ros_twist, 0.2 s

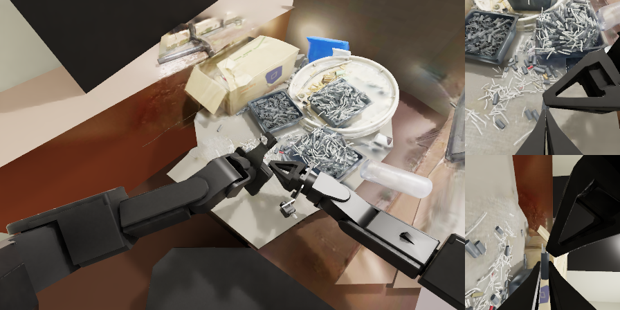R 474 -84 105, 58 81 -7, 8 3 100, 8. L 465 -56 119, 48 -59 -64, -78 -63 0, 1. Base. Camera 217 25 602, 50 0 -86, 1 -100 0

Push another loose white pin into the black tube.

right_twist: {linear: {x: 0.000, y: 0.000, z: 0.000}, angular: {x: 0.00, y: 0.00, z: 0.00}}
right_gripper: {position: 0.002}
left_twist: {linear: {x: 0.006, y: -0.007, z: 0.000}, angular: {x: 0.00, y: 0.00, z: 0.00}}
left_gripper: {position: 0.001}
cmd_vel: {linear: {x: 0.000, y: 0.000}, angular: {z: 0.00}}
